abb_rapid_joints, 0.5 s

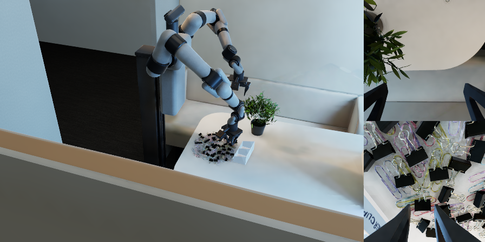R joints -61 3 -109 -67 -95 -43 -9, 371 -18 28, 0 -1 -100, -87 49 -1, 27. L joints -53 74 -75 -141 -8 59 -58, 341 192 224, -2 2 -100, -100 -3 2, 89. Torso joints 680. Base. Camera 642 -1595 1248, -27 78 -56, 94 33 0
T_ROB_R: MoveAbsJ [-61.4,3.0,-108.5,-66.7,-95.0,-43.1,-9.4], vmax, fine, tool0;
T_ROB_R: g_MoveTo 27.4;
T_ROB_L: MoveAbsJ [-53.1,73.7,-74.9,-141.2,-7.6,59.1,-58.2], vmax, fine, tool0;
T_ROB_L: g_MoveTo 89.2;
Set_torso [680.0];
Set_base [0.0,0.0,0.0];

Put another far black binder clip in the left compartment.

T_ROB_R: MoveAbsJ [-61.2,2.6,-108.7,-66.1,-95.9,-42.7,-8.6], vmax, fine, tool0;
T_ROB_R: g_MoveTo 26.9;
Set_base [-0.2,-0.1,0.0];
